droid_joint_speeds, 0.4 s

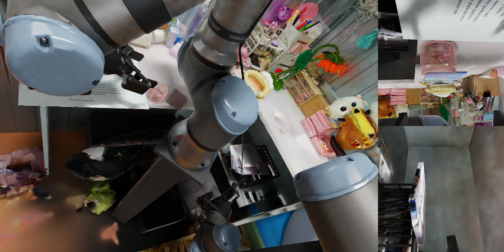R joints 38 -165 -111 -86 48 91, 146 16 178, 98 -18 3, -2 1 100, 0. L joints 46 -99 -129 -110 80 -2, 38 516 483, 78 -51 -37, 56 83 3, 88. Camera -378 395 833, 70 -9 -71, 38 -80 47

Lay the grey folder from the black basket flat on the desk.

[-0.12, -0.29, -0.16, 0.53, -0.23, -0.03, 0.42, 0.00, 0.00, 0.00, 0.00, 0.00, 0.00, 0.00]
